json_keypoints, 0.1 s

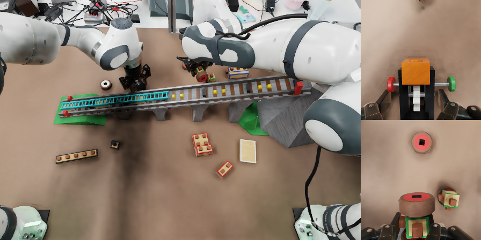R 589 -103 126, 0 0 -100, 36 -93 0, 43. L 593 170 11, -1 0 -100, 59 -81 0, 74. Camera -1 -5 847, 45 -3 -89, 0 -100 3
{"right": {"points": [588.6, -102.8, 245.6, 577.4, -73.2, 125.7, 600.2, -131.9, 125.6]}, "left": {"points": [593.6, 170.4, 131.2, 620.5, 132.2, 11.1, 565.4, 208.5, 11.3]}}

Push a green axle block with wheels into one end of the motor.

{"right": {"points": [588.5, -102.8, 245.6, 584.5, -91.9, 125.6, 592.9, -113.2, 125.6]}, "left": {"points": [593.4, 167.4, 138.9, 620.6, 128.8, 18.9, 566.1, 205.5, 18.8]}}
